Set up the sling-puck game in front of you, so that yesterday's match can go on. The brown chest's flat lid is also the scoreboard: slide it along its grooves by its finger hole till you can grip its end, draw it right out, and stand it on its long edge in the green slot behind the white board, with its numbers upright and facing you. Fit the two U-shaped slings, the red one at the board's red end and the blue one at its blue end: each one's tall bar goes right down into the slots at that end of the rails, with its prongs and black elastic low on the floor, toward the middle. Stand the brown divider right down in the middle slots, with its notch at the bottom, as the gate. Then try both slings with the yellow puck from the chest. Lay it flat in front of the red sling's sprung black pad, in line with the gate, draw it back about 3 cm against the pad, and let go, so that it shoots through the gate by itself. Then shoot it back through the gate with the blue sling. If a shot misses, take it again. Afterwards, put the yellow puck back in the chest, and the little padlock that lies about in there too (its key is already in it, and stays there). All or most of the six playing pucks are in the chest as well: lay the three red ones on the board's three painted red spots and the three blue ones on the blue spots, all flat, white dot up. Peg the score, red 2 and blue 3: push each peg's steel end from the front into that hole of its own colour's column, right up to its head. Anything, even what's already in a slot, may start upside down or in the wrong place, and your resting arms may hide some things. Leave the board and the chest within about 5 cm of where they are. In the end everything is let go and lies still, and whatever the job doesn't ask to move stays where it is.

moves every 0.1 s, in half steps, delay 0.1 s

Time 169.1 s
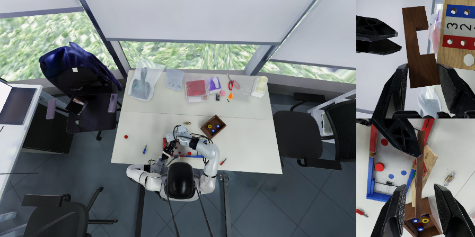C571 R504742302499600504472496596033e538684272 L497751300553488584512599507037e432744250

R500494507
R500494507
R500494507
R499492509
R499492509
R498494506
R498494506
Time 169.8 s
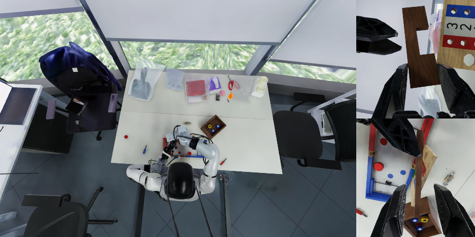C571 R504742302499600505471495596033e538684272 L497751300553488584512599507037e432744250

R498494506
R498494506
R498494506
R498494506
R498494506
R498494503
R499496502
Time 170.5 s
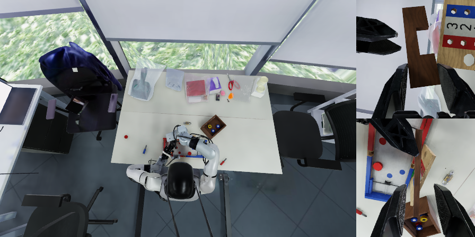C571 R504741303499600506471494596033e538684272 L497751300553488584512599507037e432744250

hold
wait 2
R501512498501502498500
R502522497501504498500
R503528495498506499500
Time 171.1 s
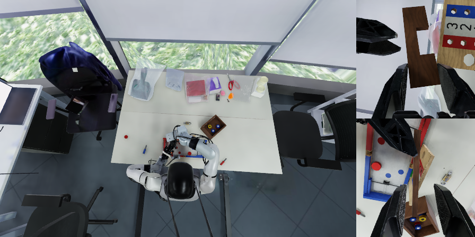C571 R504742303500600508471492595033e537684272 L497751300553488584512599507037e432744250

R502528494496504499500
R501524496
R501522496
R501516496
